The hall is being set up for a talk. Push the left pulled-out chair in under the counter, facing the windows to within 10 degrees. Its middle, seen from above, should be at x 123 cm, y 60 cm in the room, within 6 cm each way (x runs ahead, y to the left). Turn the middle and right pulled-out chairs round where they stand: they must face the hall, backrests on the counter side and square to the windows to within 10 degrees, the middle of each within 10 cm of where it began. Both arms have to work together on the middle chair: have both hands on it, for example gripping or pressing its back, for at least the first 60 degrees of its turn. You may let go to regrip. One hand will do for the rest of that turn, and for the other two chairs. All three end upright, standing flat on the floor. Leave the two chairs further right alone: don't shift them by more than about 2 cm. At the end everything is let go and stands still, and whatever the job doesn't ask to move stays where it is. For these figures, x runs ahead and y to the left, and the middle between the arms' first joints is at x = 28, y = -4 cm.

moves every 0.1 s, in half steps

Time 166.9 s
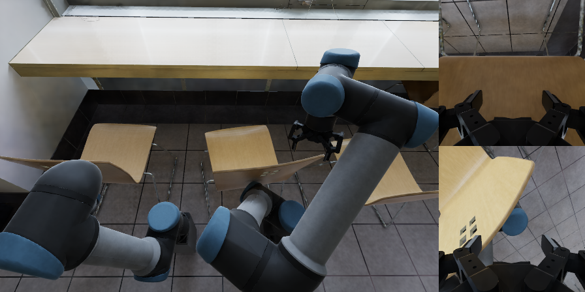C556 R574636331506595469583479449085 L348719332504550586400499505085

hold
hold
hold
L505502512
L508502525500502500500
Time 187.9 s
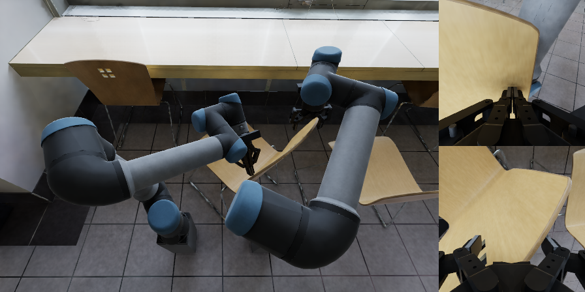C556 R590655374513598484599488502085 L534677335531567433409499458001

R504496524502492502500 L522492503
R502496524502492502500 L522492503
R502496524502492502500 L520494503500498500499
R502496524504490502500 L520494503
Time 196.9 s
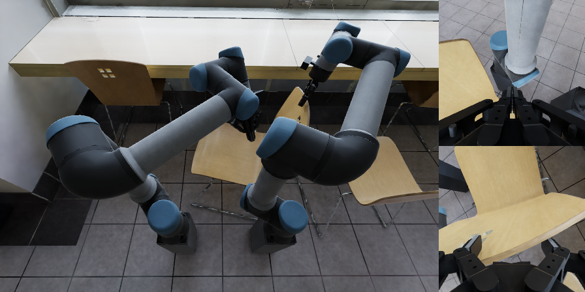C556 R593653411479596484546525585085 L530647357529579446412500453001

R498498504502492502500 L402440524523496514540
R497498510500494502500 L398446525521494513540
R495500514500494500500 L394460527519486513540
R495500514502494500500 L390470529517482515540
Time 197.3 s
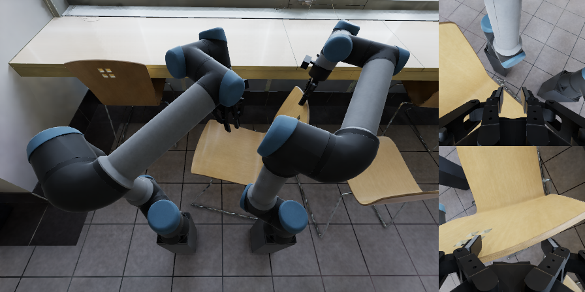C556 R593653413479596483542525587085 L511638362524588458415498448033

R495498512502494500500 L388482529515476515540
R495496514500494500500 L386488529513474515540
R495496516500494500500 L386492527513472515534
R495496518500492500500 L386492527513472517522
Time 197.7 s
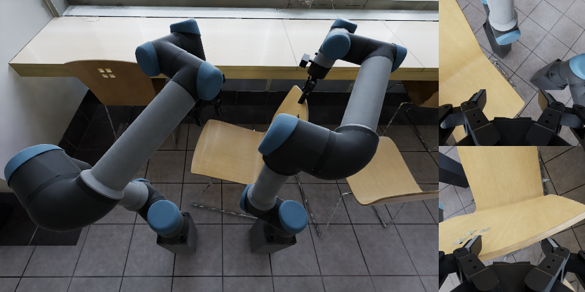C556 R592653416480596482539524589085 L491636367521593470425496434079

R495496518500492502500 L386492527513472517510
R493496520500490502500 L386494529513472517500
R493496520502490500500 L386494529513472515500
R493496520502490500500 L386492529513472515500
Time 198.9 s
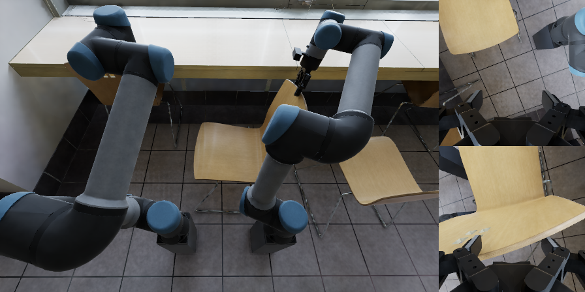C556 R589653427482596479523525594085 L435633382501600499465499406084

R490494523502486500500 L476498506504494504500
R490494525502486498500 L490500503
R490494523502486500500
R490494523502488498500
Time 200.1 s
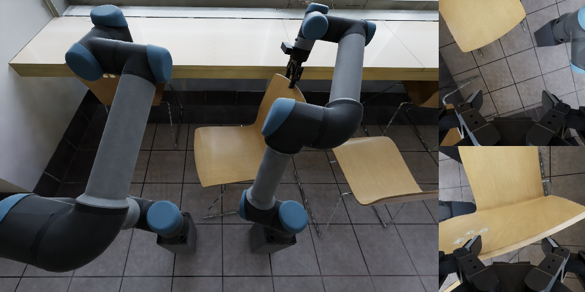C556 R582653440487596475502525597085 L432632382500600500467500405084

R487492521502488500500
R487492521502488500500
R485492521502486498500
R485490521502488498500
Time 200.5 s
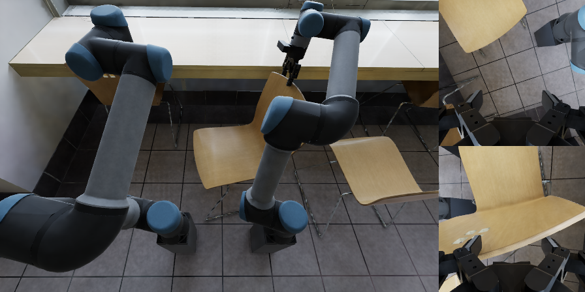C556 R580652444489596475496525597085 L432632382500600500467500406084

R485490521502488500500
R487490521502488500500
R485492519502488500500
R485492519502488498500
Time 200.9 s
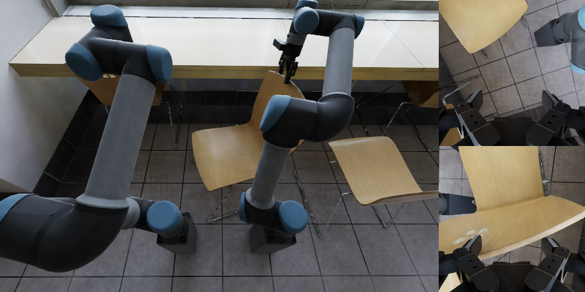C556 R577652447491596474489525596085 L432632382500600500467500406084

R483492519502488500500
R483492519502486500500
R483490519502486500500
R483490519502488498500
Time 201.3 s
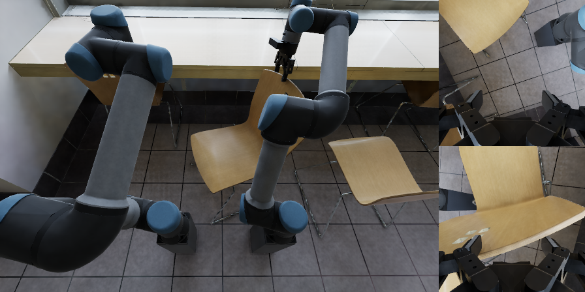C556 R574652451492596473482525595085 L432632382500600500467500406084

R483490517502488498500
R483490517502488500500
R483490517502488500500
R483490517502488500500
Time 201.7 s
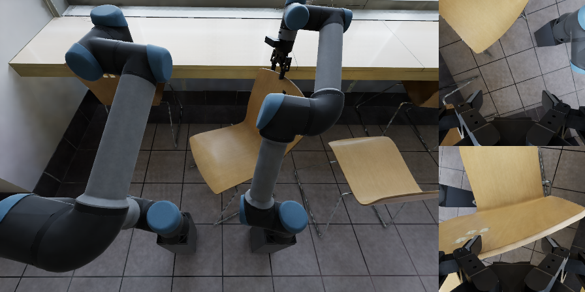C556 R570652454494596473476525594085 L432632382500600500467500406084

R481492515502488498500
R481490515502486500500
R481490517502488500500
R481490517502488500500
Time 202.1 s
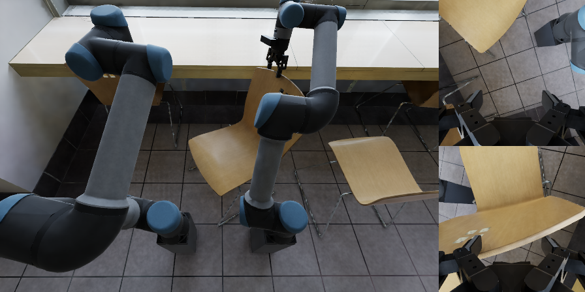C556 R567652457496596472469525592085 L432632382500600500467500406084

R481490515504488498500
R479490515504488500500
R479490515504488500500
R481490515502488498500
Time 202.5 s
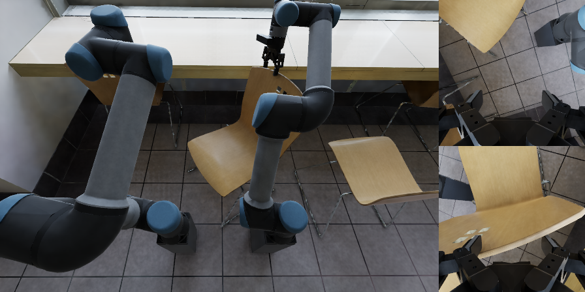C556 R563652460498596473464525590085 L432632382500600500467500406084

R479492513504488496500
R479492513504488496500
R479492513506488498500
R479492513504488498500
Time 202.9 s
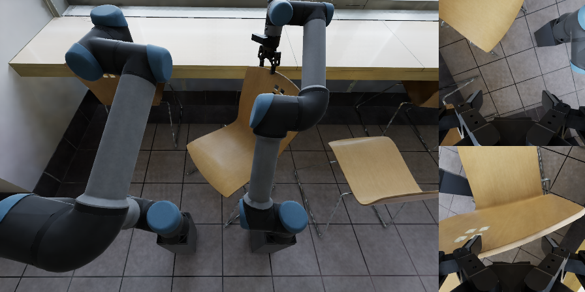C556 R559651462501597474458524588085 L432632382500600500467500406084

R479492513504488498500
R477492513504488496500
R481492511504488496500
R483492509504490498500
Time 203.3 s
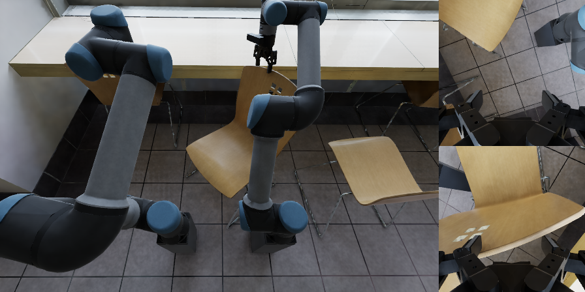C556 R555651464505597476453524585085 L432632382500600500467500406084

R489492507504494500500
R492492503
R496492502
R498492502
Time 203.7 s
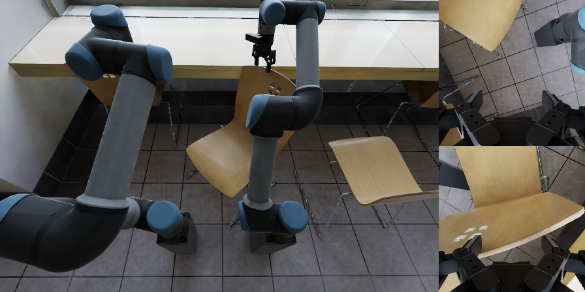C556 R554651465505597477452523584085 L432632382500600500467500406084

R500492500
R500492500
R500494500
R500494500
R500494500
R500494500
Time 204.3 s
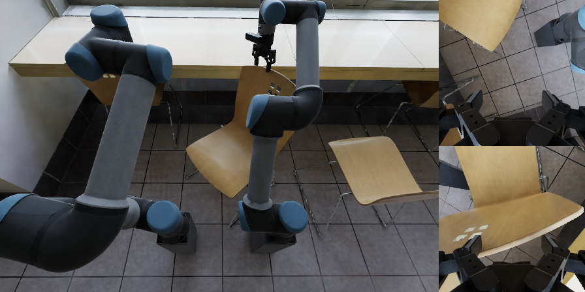C556 R554651465505597477451522584085 L432632382500600500467500406084

hold
hold
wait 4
R500500498500510500500
R500500498500522500500
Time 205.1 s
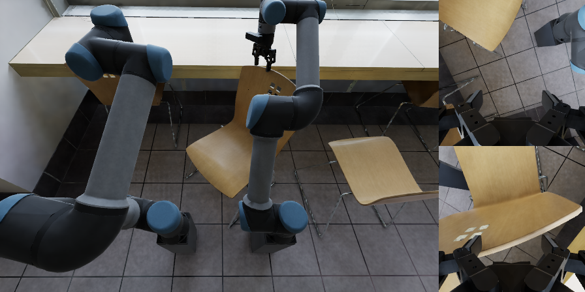C556 R554650465504597478454522586085 L432632382500600500467500406084

R517502479506546494500
R537506458511560491500
R571502426514562501500
R592496412513554515500
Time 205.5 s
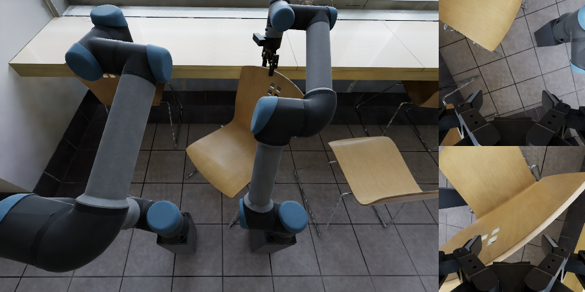C556 R562650456499599484485516598085 L432632382500600500467500406084

R605500393516544527500
R606506385518540529500
R596516382522520528500
R588522387524502526500
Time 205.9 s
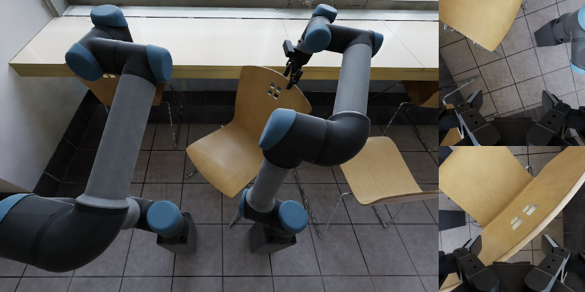C556 R580650436479598498503502600085 L432632382500600500467500406084

R562524414523486518500
R546522435519482513500
R520514469512480505500
R509510487506480502500
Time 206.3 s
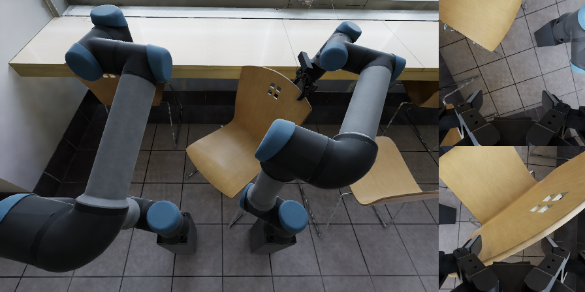C556 R588653426472596507492491599085 L432632382500600500467500406084

R500508500502484500500
R502508498502486500500
R500508504502492500500
R495508508500494500500
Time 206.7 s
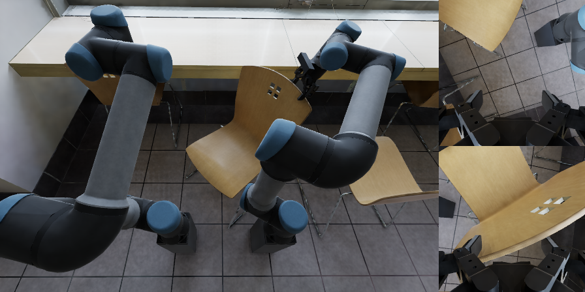C556 R588653426473596507484489598085 L432632382500600500467500406084

R493508512498496502500
R495506512498494502500
R495506512498494502500
R495506512498494500500
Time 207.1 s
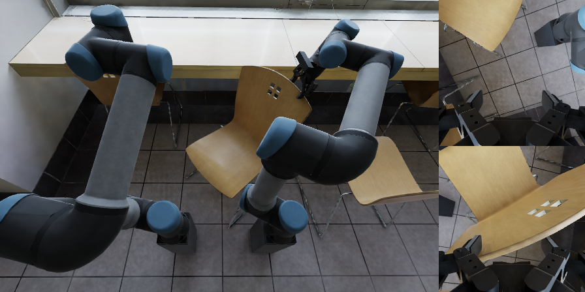C556 R587652428472596506480489597085 L432632382500600500467500406084

R495506514498494500500
R495504516498494502500
R495504518498492502500
R495504520498492502500
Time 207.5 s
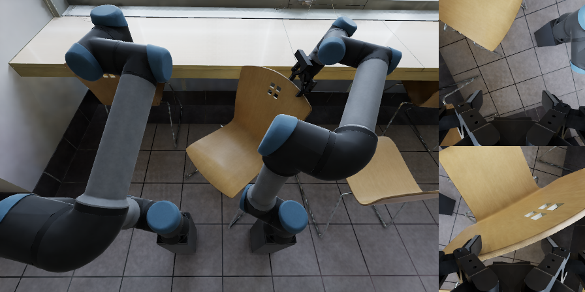C556 R586652431472596504476489596085 L432632382500600500467500406084

R495506520500492500500
R493506520500492500500
R491504521500490500500
R490504525498488500500
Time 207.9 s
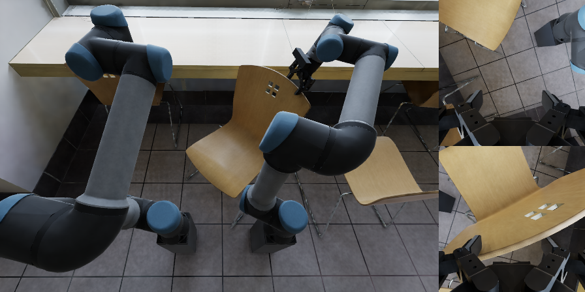C556 R585652434472596502471489595085 L432632382500600500467500406084

R490504525500488500500
R488504525500488500500
R488504523500488500500
R488504525500486500500
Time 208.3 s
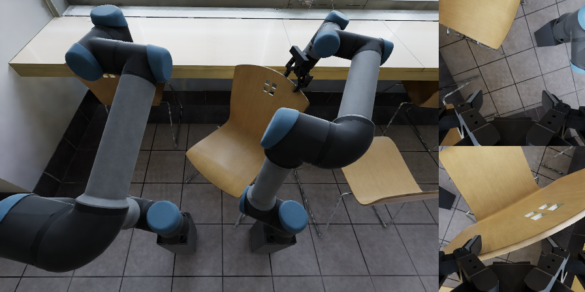C556 R583652438472596500465490593085 L432632382500600500467500406084

R488502523500488500500
R488502523500488500500
R486502523500488500500
R486502523500488500500
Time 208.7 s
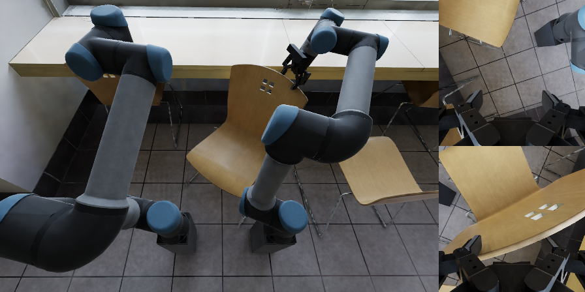C556 R580652442472596498458490590085 L432632382500600500467500406084

R486502523500488500500
R486500523500488500500
R484500523502486500500
R485500521502488500500
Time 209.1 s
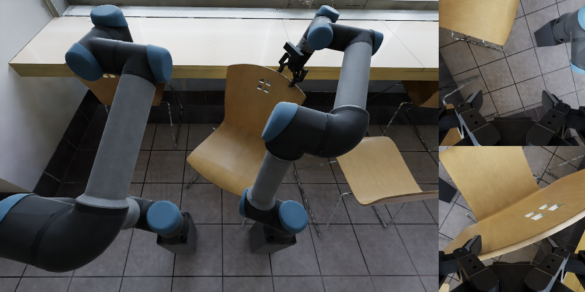C556 R578652445472596496452490587085 L432632382500600500467500406084

R485500521502488500500
R484500523500488500500
R484500523500488500500
R485500521500488500500
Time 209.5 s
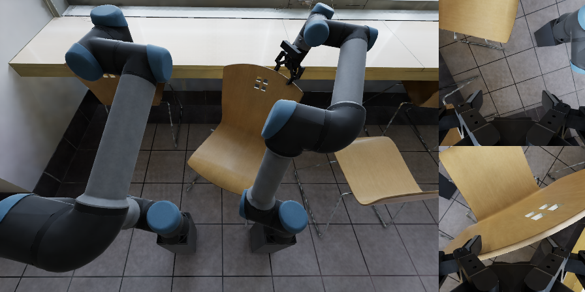C556 R575652449472596494446490584085 L432632382500600500467500406084

R485498521502488500500
R483498521502488500500
R483498521502488500500
R483498519500488500500
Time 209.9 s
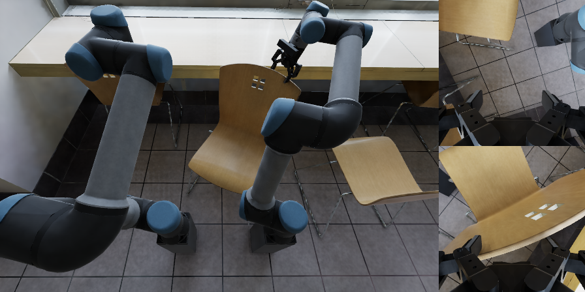C556 R572652452473596492440490580085 L432632382500600500467500406084

R483498519500488500500
R483498519502488500500
R483498519502488500500
R483498519502488500500
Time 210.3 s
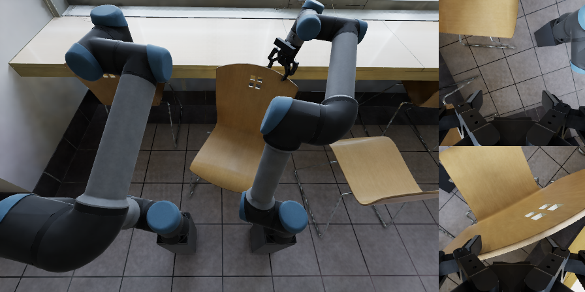C556 R569652455473596490435490575085 L432632382500600500467500406084

R481498519500488500500
R481496519502488500500
R481498519502488500500
R481496519502488500500
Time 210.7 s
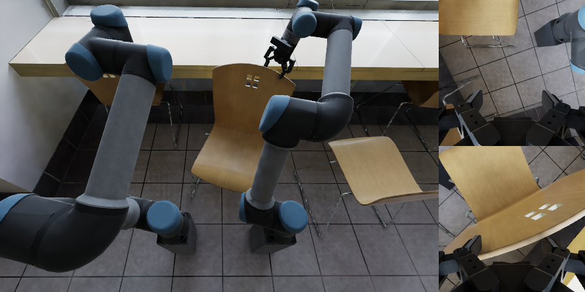C556 R565652458474596488430490571085 L432632382500600500467500406084

R481496517502488500500
R481496517502488500500
R481498515502488500500
R479496517502488500500
